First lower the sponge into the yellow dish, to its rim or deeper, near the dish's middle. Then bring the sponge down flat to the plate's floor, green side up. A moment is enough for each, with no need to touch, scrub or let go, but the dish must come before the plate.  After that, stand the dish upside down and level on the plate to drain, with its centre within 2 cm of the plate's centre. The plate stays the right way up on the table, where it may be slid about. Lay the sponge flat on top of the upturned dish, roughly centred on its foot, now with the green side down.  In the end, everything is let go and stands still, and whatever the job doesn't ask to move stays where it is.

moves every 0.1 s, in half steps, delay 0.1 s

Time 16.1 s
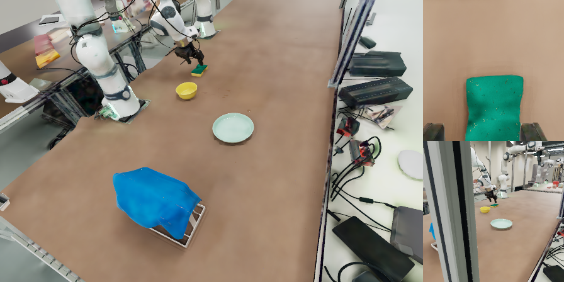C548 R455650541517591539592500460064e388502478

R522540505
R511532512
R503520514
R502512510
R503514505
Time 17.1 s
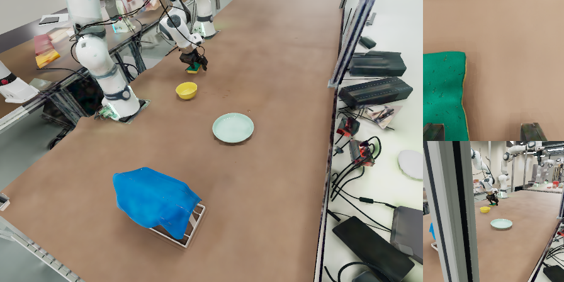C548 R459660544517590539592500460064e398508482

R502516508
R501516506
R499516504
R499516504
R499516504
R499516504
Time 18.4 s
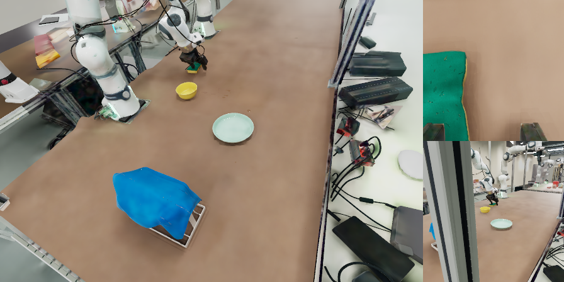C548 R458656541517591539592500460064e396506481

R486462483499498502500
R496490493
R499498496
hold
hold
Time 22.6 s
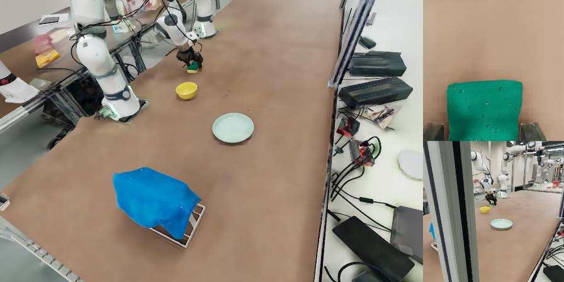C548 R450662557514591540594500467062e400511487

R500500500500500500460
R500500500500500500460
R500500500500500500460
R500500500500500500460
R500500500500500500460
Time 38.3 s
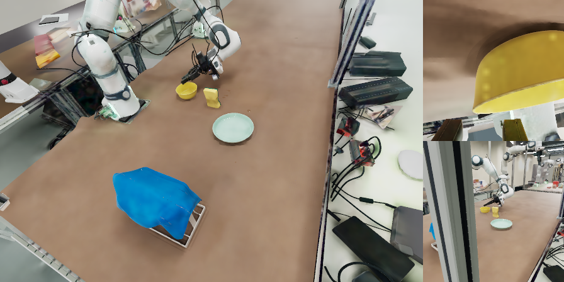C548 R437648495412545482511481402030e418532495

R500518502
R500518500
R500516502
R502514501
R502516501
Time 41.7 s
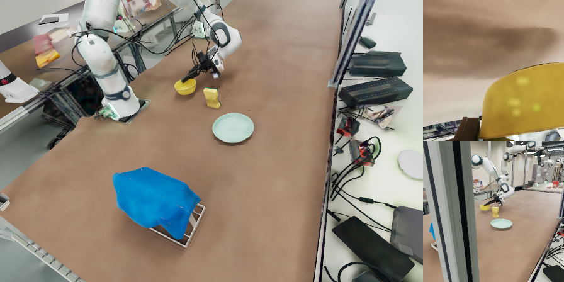C548 R440641492415549482505473404004e415527492

R536424446465516467497
R538442444463514466497
R539440441461514466497
R545444438463514464497
R546456434463516464497
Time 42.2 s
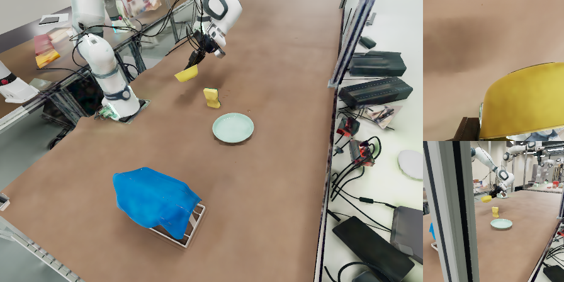C548 R452622478431567473478445420004e403512484

R552482424463516464497
R559496420463516466497
R563506417463516466497
R564506415463514466497
R564508415463514464497
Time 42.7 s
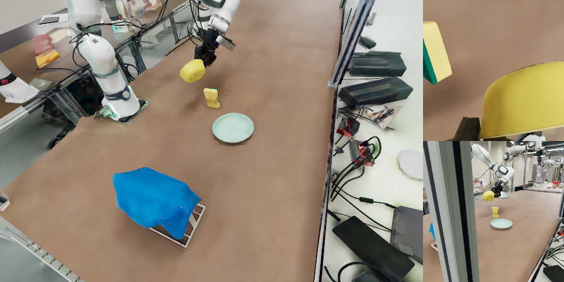C548 R469620456450575457446434448004e400509481

R564506417461516464497
R564506415461516466497
R566506416461514466497
R566506416463516464497
R566502416463516464497
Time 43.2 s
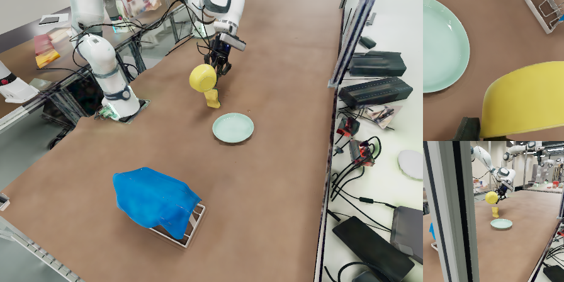C548 R486622434467571437419445481004e405514485

R566504414463516466497
R568508416461516466497
R562522424461516466497
R559530430461514464497
R551546438461514464497
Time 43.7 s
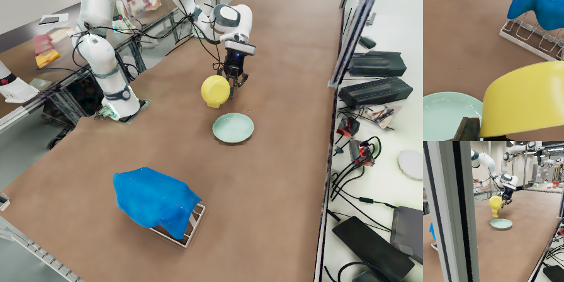C548 R502627413477554419404474510004e417529492

R550556441461516466497
R548562443463516466497
R549560447465516465497
R539544458471512472497
R533534465475512479497
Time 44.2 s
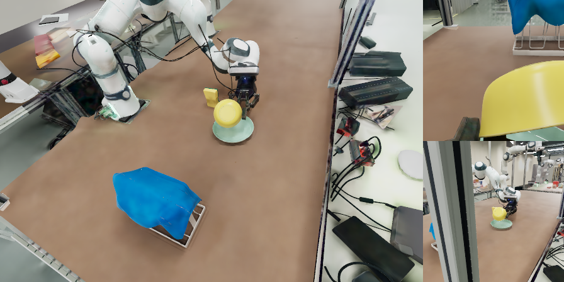C548 R513643399478532408404510526004e429555497

R524518478484508485497
R517508486489504490497
R507496496495502495497
R502492501
R502496501
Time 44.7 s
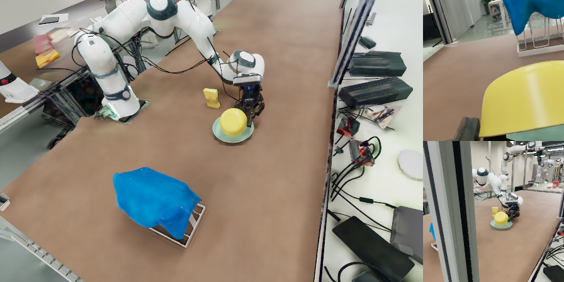C548 R516647396477526406407520529004e433567494

R502496500
R502496500
R502496500
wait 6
R500506500
R500512500
R500516500
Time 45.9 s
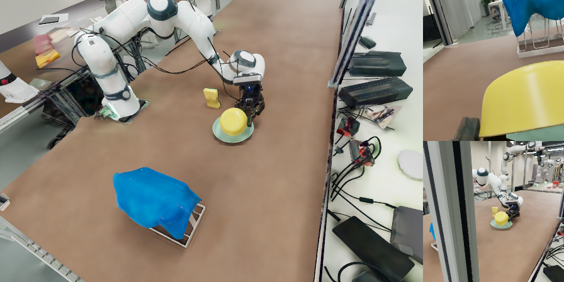C548 R516647396477526406406520529004e433568494

R502516500
R502516500
R502514500
R500514500
R500514502
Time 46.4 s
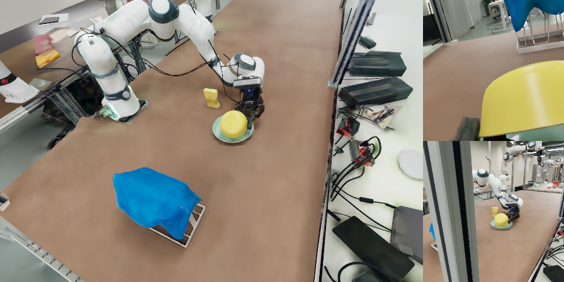C548 R516650396477525406406520529004e434571494

R500516500
R500518500
R502516500
R502512500
R500500500
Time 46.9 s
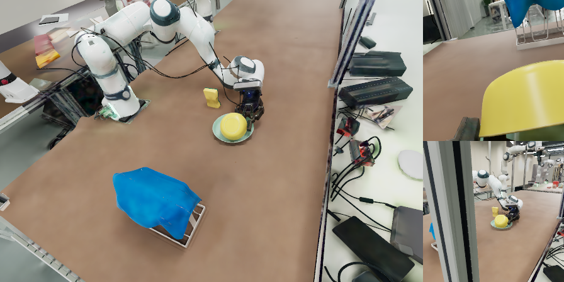C548 R516653396476525406406520529004e434573493

R500500500500500500497
hold
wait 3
R500500500500500500521
R500500500500500500521
R500500500500500500519
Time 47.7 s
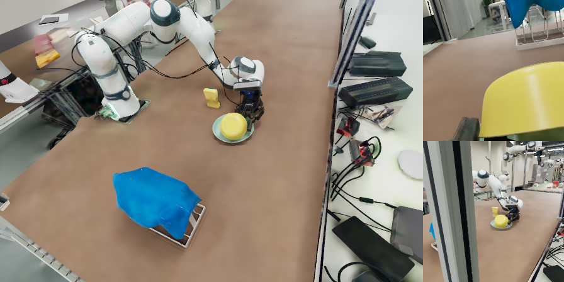C548 R516653396476525406406520529011e434573493

R500500500500500500513
R500500500500500500507
hold
hold
hold
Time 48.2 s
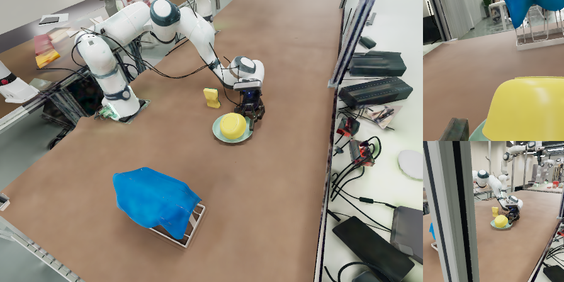C548 R516653396476525406406520529024e434571493

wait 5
R500502502514500497500
R500506502527500494500
R499502502545500489500
R497504505553500487500
R499508515556500487500
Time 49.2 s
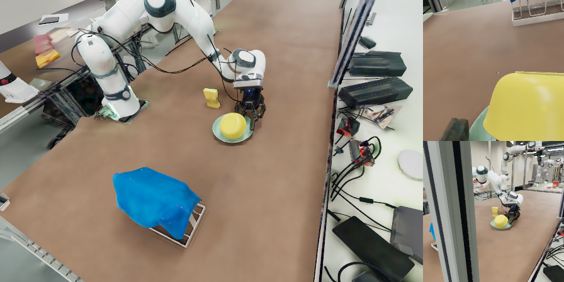C548 R517654397479552417408518534024e433557488

R501510522554500487500
R506510535551500488500
R507510546547500489500
R511506555533498492500
R512504559521498495500
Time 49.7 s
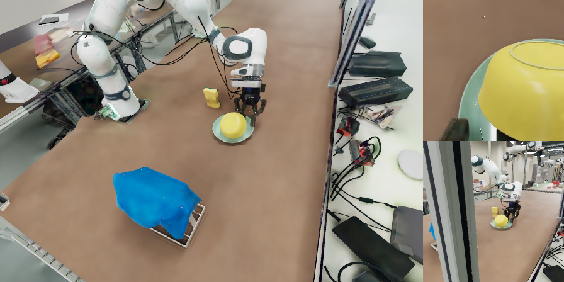C548 R520654406487584447409511541024e430538478

R513504563510500498500
R512498559
R511490547
R508492541
R503498520
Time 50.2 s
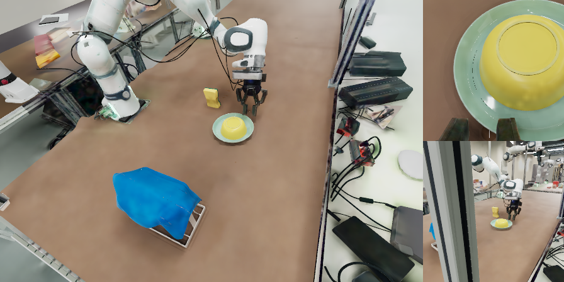C548 R523653421488586450409511541024e428535479

hold
R499502496
hold
hold
hold
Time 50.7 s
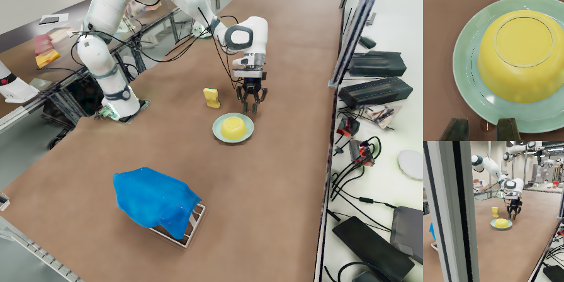C548 R523653422487586451410510541024e428535479

R501490504500500500540
R502478508500500500540
R496446517507500496538
R491420523513500495531
R470408522530498489525
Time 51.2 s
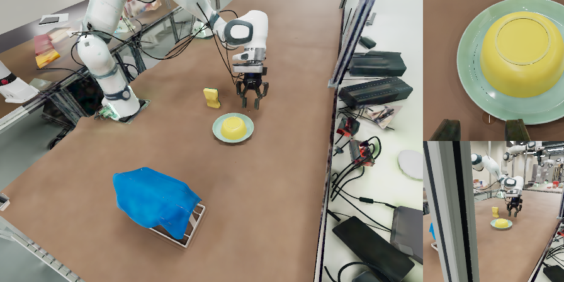C548 R523643425490589455410511542045e422528476

R457416518541496482519
R444436515548494478513
R440448516546494479507
R434472526546496479500
R424484528544496479500
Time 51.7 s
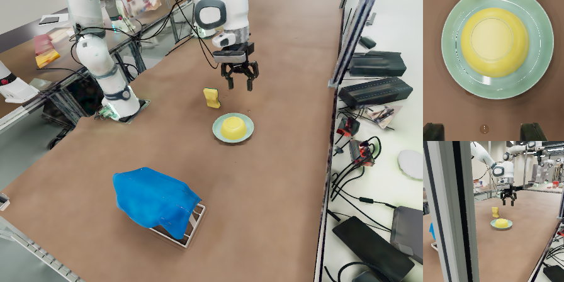C548 R510626430508599494410510543064e400506463

R414498529546494479500
R413500531546494479500
R413504531546496477500
R413502531546496477500
R417504530546496477500
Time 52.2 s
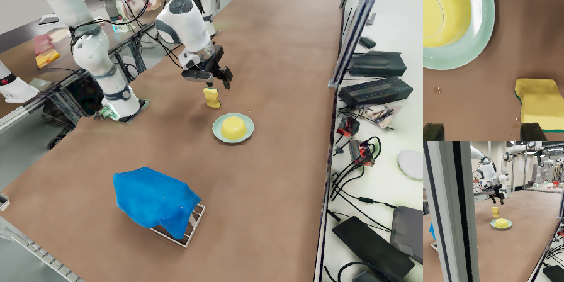C548 R487626438526590535411509544064e381497452

R420504525546494479500
R439522521544494477500
R457538517546496477500
R487568507544496479500
R506582501542494480500
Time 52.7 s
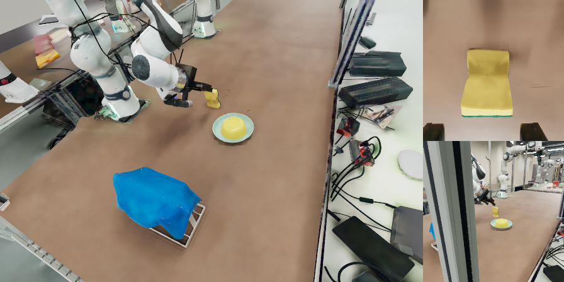C548 R472633443540560569411508544064e384501446

R518576498535496483500
R513558501530498487500
R510526500519498491500
R507516496513498493500
R504506501505498497500
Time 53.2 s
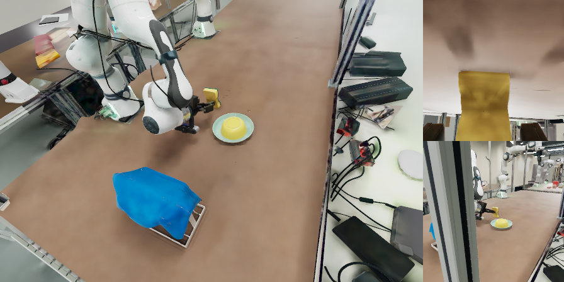C548 R474647442543538582410508543064e413516441

hold
hold
hold
hold
hold
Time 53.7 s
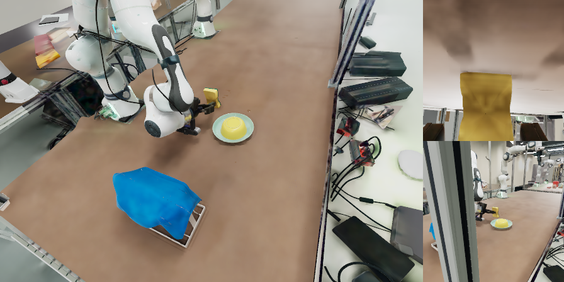C548 R474647443543537582410507543064e415518440

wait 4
R509508522500508500500
R518514541500512500500
R514516540500510500500
R516512525
R517508512
R515512519
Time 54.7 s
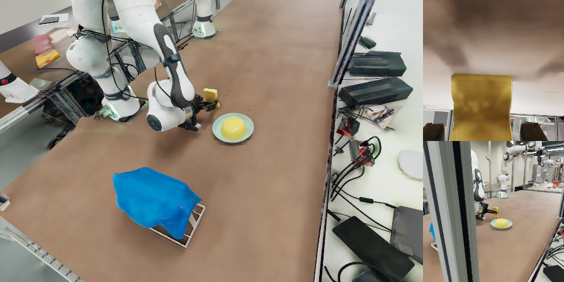C548 R478650450548537580413507549064e415517443

R512512516
R511510510
R510508508
R509508510
R509508510
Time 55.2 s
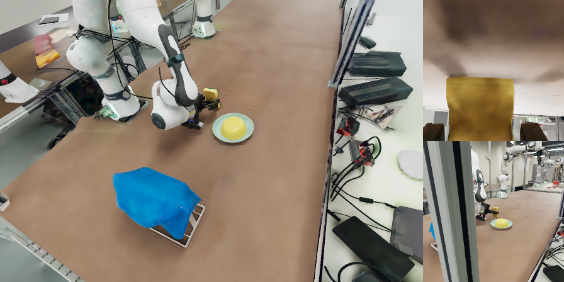C548 R480652454547537580413507549064e416518444

R510508508
R508508508
R507506504
R504504499
R503502497
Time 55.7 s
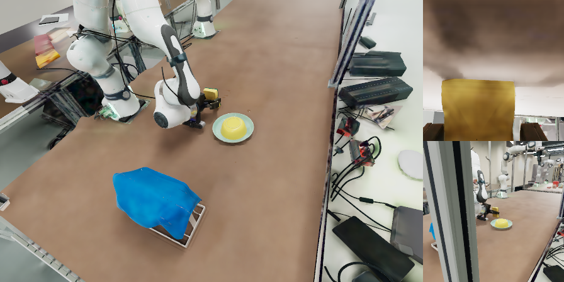C548 R481653456547537580413507549064e417519445

hold
hold
hold
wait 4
R500500498500500500460
R500500498500500500460
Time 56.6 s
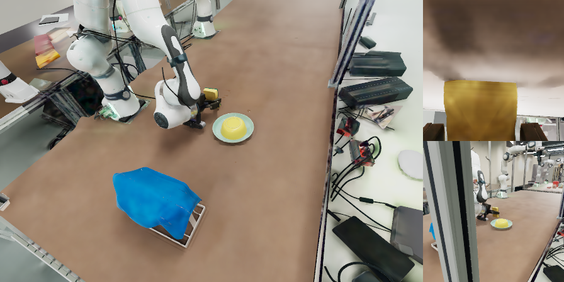C548 R482653456548537580413507549062e417519445

R500500500500500500460
R498500500500500500460
R498500500498500500460
R498500500498500500460
R498500500500500500460
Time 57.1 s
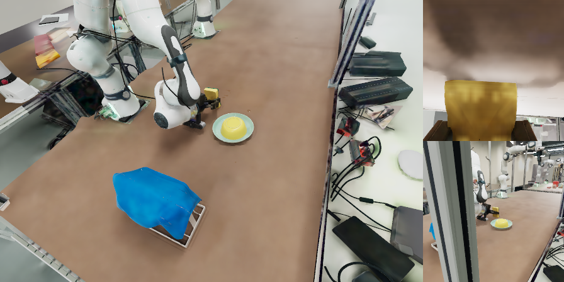C548 R482653456548538579413507549048e417519445

hold
hold
hold
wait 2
R500482500
R500464500
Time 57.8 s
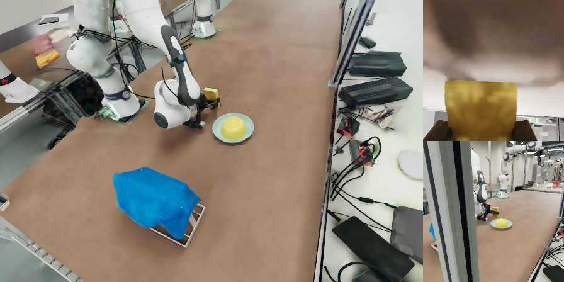C548 R481652456548537580413507549048e412515446

R508424484483500508490
R512402466467500518490
R523398458455500525490
R518422455453500528490
R521464442452500530490
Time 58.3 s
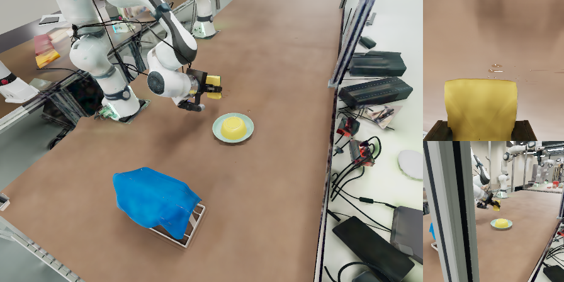C548 R486631446540566564412508546048e392501450

R526474436451500528490
R530488427451500528490
R530494427451500528490
R531500423451500528490
R533500422451500528490
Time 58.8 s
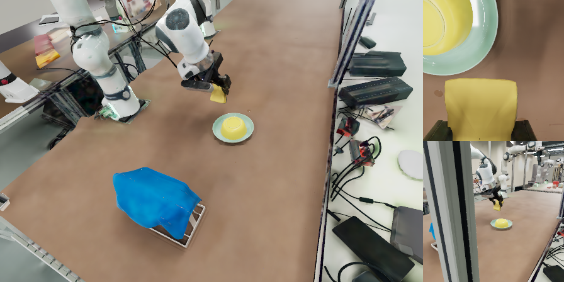C548 R493628427519594527410506542048e389500454

R531508425451500528490
R529516425451502528490
R526538436453502528490
R525552443453500526490
R522552456460500522490
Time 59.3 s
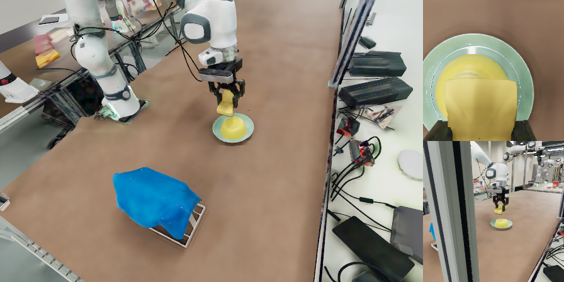C548 R500636409495598483408502540048e405508461

R518544465467502516490
R510522475480502511490
R506512482485500508490
R504502493495500503490
hold
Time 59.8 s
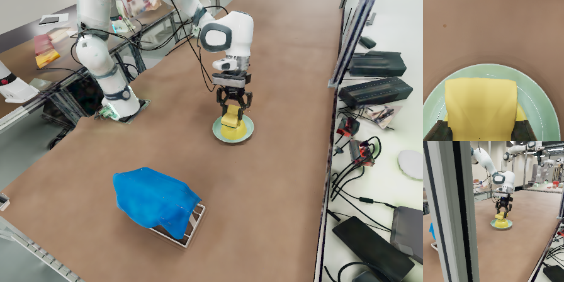C548 R502643403485593466408500540048e416518468

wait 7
R499506502
R499512502
R500518500
R501518498
R501518498
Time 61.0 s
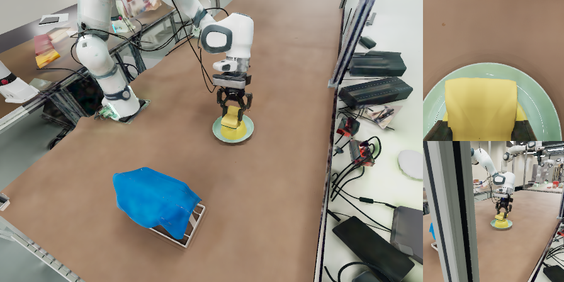C548 R502645404485593466408500540048e417519468

R502514500
R502514500
R502516500
R502518500
R503518497
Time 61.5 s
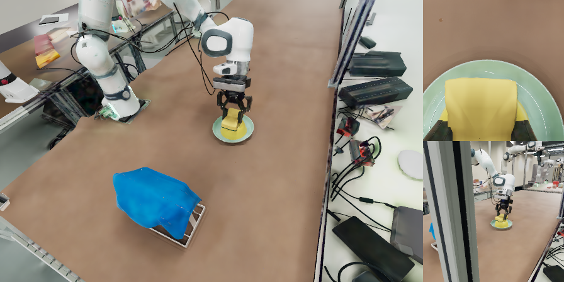C548 R502648404485593466408499540048e419520468

R503518497
R501514498
R501510498
R500500500
hold
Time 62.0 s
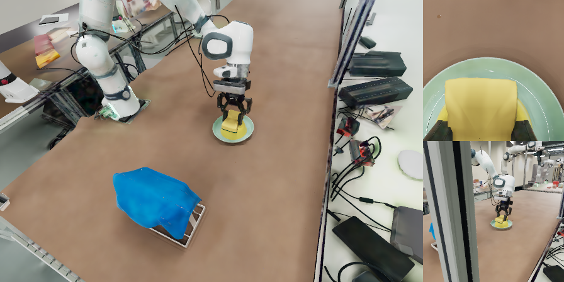C548 R502650404485593466408500540048e420521468

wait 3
R500502500500500500516
R500502500500500500516
R500502500500500500516
R500500500500500500511
R501500498500500500505
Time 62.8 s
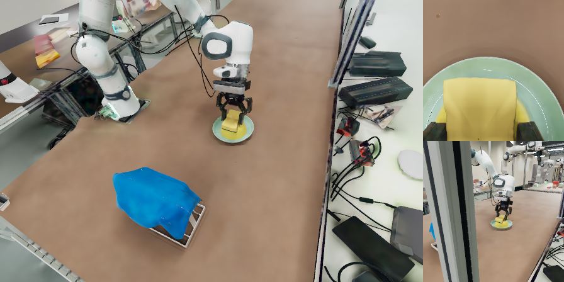C548 R502650404485593466408500540064e420521468

hold
hold
hold
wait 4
R501488504
R504478509
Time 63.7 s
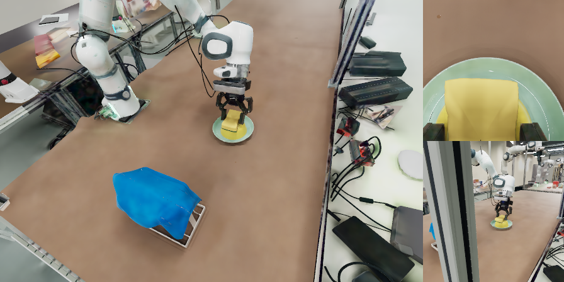C548 R502650404485593466408500540064e418520468

R503446514
R503422514
R500410510
R497414505
R496444499
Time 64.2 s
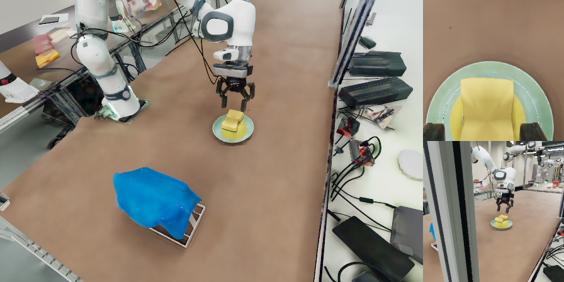C548 R504631406485593466408500540064e413514468

R496464501
R498488500
R499496502
hold
hold
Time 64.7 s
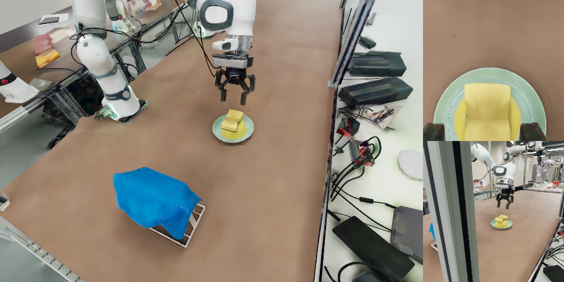C548 R503627406485593466408500540064e410512467

hold
hold
hold
hold
hold
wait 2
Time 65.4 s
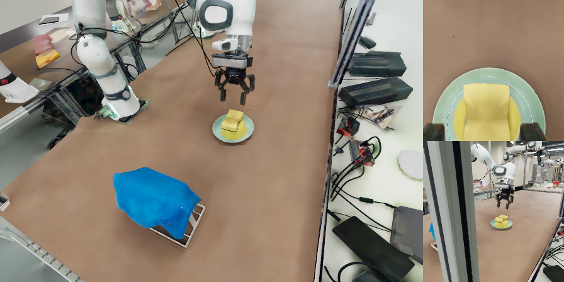C548 R503627407485593466408500540064e410512467

hold
hold
hold
hold
hold
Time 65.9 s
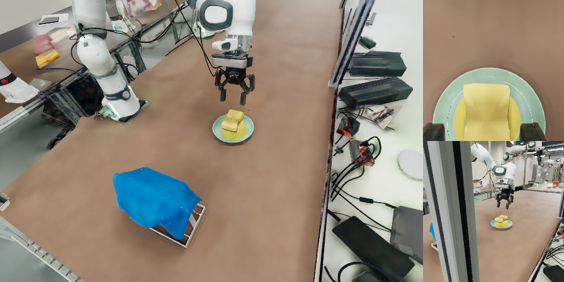C548 R503627407485593466408500540064e410512467

done
